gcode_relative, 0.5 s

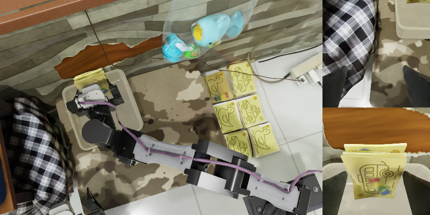R 475 122 91, 99 4 -12, 4 -100 1, 87. L 196 251 120, 94 7 -35, 8 -100 0, 87. Camera 180 14 948, 20 -7 -98, -31 -95 0

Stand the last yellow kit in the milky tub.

T1 G91 G1 X-36.6 Y2.6 Z14.2 A0.0 B0.0 C0.0 S87.0
